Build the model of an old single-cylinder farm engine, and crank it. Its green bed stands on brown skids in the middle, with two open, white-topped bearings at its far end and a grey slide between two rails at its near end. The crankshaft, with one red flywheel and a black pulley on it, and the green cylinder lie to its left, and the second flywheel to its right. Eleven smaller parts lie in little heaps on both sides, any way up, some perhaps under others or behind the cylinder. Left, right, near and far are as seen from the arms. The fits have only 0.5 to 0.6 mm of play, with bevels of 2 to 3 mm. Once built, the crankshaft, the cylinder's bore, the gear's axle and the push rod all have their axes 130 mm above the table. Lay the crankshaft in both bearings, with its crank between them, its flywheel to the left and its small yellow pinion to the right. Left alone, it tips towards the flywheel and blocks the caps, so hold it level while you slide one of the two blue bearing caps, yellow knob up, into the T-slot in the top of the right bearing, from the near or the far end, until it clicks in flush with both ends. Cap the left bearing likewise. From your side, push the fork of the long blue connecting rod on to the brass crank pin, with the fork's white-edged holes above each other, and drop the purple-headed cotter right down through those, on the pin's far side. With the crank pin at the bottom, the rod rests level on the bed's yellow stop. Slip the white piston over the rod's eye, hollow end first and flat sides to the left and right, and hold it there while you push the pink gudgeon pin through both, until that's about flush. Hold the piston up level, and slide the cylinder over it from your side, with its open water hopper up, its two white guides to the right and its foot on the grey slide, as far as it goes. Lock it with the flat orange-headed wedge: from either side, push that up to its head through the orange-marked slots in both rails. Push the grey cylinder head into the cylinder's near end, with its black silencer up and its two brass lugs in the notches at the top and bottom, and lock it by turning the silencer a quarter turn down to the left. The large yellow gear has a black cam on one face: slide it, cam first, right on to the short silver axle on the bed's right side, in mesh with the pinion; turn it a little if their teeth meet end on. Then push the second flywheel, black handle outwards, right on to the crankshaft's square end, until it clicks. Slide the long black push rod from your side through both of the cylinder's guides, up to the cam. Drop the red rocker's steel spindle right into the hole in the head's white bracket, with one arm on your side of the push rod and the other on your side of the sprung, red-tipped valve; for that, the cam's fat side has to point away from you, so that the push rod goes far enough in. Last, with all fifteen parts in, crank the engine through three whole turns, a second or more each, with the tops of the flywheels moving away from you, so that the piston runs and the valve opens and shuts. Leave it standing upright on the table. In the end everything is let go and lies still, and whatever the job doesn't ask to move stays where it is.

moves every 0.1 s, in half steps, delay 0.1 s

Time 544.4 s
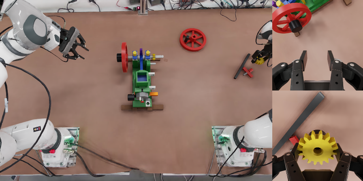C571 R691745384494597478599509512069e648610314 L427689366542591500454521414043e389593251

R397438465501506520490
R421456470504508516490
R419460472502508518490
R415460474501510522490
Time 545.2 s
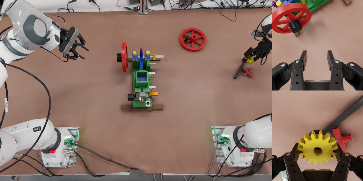C571 R668737379475593475596528508069e646604306 L427689366542591500454521414043e389593251

R407458476503508530490
R403458475503506532490
R401460475503506534490
R405460477503506532490
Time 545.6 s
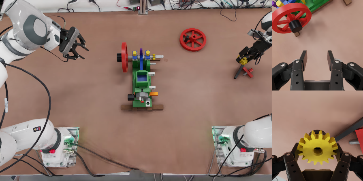C571 R654734377460588473590542504069e645603304 L427689366542591500454521414043e389593251

R405462477503506532490
R405462479503506532490
R407464479503506532490
R407464479503506532490
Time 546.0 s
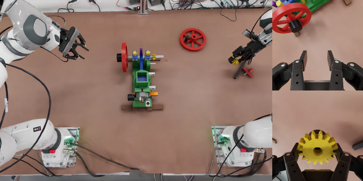C571 R639731375446580473583556501069e644603304 L427689366542591500454521414043e389593251

R406466481503506532490
R404466481503506532490
R404468483503506532490
R404470485503508532490
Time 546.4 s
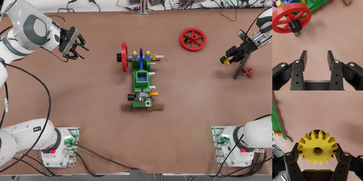C571 R624728373434569472573569498069e643603304 L427689366542591500454521414043e389593251

R406474487503508532490
R408476488501508532490
R410480490501506532490
R410484494501506532490
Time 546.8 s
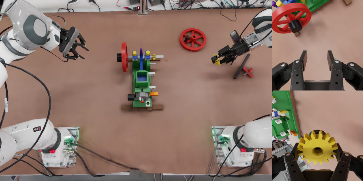C571 R608725372422557474560580495069e642603305 L427689366542591500454521414043e389593251

R410490496499508534490
R410494498499508534490
R410496498499508534490
R410496498499508534490
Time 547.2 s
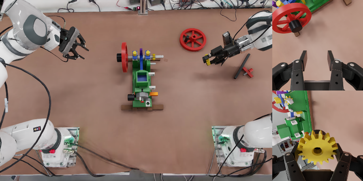C571 R593723372413543475546589492069e641606308 L427689366542591500454521414043e389593251

R410494500499508534490
R412494500499508534490
R412496500499506532490
R412496502499506530490
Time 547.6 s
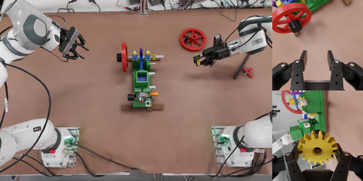C571 R577722371406524477527596489069e639610314 L427689366542591500454521414043e389593251

R410496504499506530490
R436498506499506522490
R436500506499506520490
R430500508499506520490
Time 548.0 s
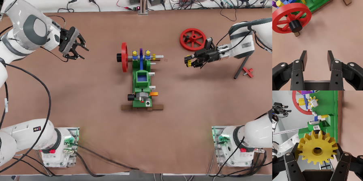C571 R566722371403513478516598487069e638613318 L427689366542591500454521414043e389593251

R430498508502506518490
R420504506502504516490
R416506504502504516490
R418510504502504514490
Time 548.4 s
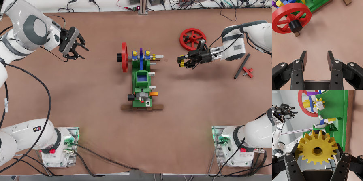C571 R555721371402504479507599485069e635617322 L427689366542591500454521414043e389593251

R424514504502504514490
R436520504502504508490
R448524507502504504490
R466520509
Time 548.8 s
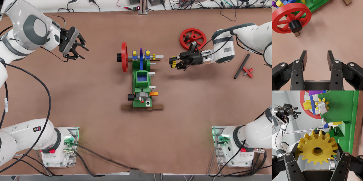C571 R543723370402497479500599484069e632622326 L427689366542591500454521414043e389593251

R472520511
R476520511504504498490
R478518509504504496490
R478518507504504496490
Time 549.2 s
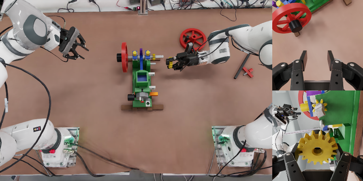C571 R540725370402496479500599484069e631624327 L427689366542591500454521414043e389593251

R478516507504504496490
R478516507504504496490
R478516507504504496490
R478518507504504496490
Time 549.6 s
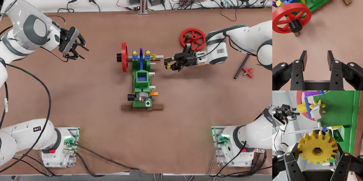C571 R538726370402497479500599485069e630625328 L427689366542591500454521414043e389593251

R482516506502504498490
R486514506502504498490
R492512508504506496490
R496510508504506496490
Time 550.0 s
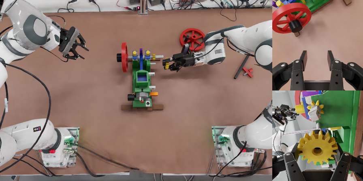C571 R536727370402496479499599484069e629626329 L427689366542591500454521414043e389593251

R496508508504504496490
R496506506504504496490
R496506506504504496490
R496506506504504496490
R496506506504504496490
R496506506502504496490
R496504504
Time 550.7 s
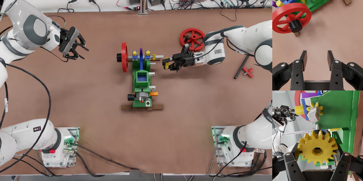C571 R536728371402497480500599485069e629626329 L427689366542591500454521414043e389593251

hold
hold
hold
hold
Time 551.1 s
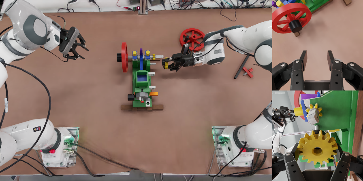C571 R535728371402498481500599485069e629626329 L427689366542591500454521414043e389593251

hold
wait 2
R500498496500498504490
R496498494500496508490
R490498496500496508490
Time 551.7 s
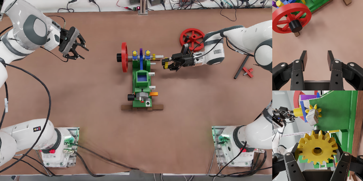C571 R535728371402498481500599486069e628626329 L427689366542591500454521414043e389593251

R484498496500496508490
R478500497500496506490
R474502501498498506490
R474502503
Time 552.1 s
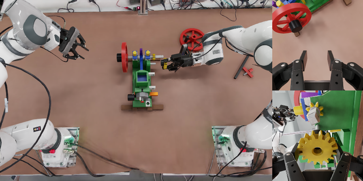C571 R532727370402496480499599486069e628627329 L427689366542591500454521414043e389593251

R476506505
R478508505
R480508507
R480508507
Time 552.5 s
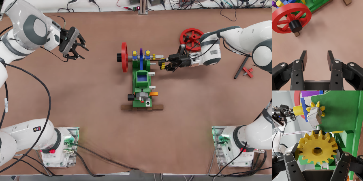C571 R529727370402495480498599486069e627627329 L427689366542591500454521414043e389593251

R480508507
R484508508
R490508508
R494508508
